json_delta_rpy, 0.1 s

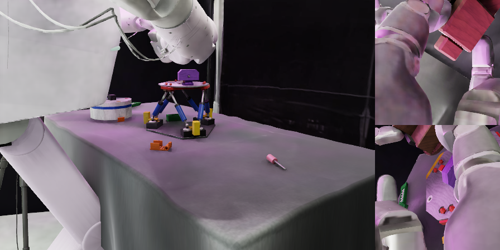R 338 -115 289, 83 51 23, 53 -85 -2, 50, tips -56 -67 199, -53 -127 198, -27 -78 95, -8 -80 90, 11 -87 79. L 419 -33 286, -25 -54 -81, 80 -58 14, 28, tips -50 77 193, -50 116 194, -30 81 94, -8 84 90, 10 90 79. Camera -225 -891 267, 58 78 -22, 80 -60 0

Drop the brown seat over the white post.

{"right": {"grip": 0.57}, "left": {"position": {"x": 8.0, "y": 23.8, "z": -10.7}, "rotation": {"roll": -1.6, "pitch": 3.3, "yaw": 6.2}, "grip": 0.00}}
